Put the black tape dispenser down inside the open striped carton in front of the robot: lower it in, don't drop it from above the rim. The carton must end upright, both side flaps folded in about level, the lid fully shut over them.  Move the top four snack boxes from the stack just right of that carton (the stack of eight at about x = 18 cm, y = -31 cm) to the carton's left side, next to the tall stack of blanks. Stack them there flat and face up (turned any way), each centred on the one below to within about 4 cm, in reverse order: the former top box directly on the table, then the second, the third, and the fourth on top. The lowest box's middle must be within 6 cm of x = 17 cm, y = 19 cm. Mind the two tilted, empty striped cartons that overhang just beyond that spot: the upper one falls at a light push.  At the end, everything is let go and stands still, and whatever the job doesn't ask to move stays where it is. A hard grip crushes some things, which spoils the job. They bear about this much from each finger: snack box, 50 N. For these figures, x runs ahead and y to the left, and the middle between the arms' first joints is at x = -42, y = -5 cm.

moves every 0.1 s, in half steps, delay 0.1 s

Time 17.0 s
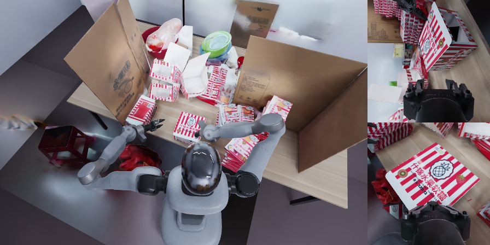C561 R518830411475587542585499553000e617718367 L460817428571547553460588476056e375752307

R504464509
R500482508
R500496502
R500496502
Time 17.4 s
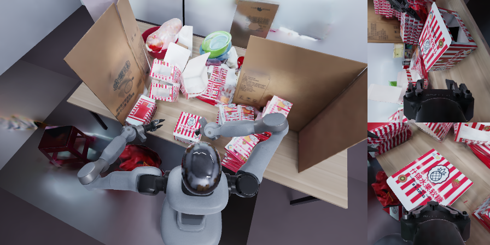C561 R518824412475587543585499552000e619714365 L461817428571547553460588476056e375752307

R500496502
R499496504
R499498504
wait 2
R519490516500508500500
R540480533500512500500
R569466558500520500500
R587458570500524500500
R595452580502526500500 L521500496
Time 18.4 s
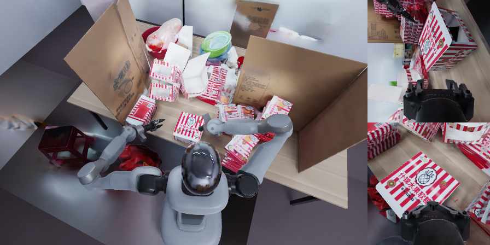C561 R528820419480587544590499544000e623712362 L461817428571547553460588476056e375752307

R595452578500526500500 L542498493
R597454581500526500500 L586496482
R597454583500526500500 L609494477
R598466587500526500500 L629490471
